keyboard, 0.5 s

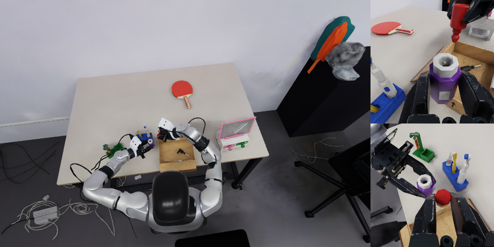R -137 851 470, -80 58 17, 27 9 96, 18. L -188 902 454, 72 30 62, 65 0 -76, 30. Camera 1051, -1 84 54, 100 1 0

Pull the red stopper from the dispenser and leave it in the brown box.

R> d31 f46 w16 e2 x18 L> x30
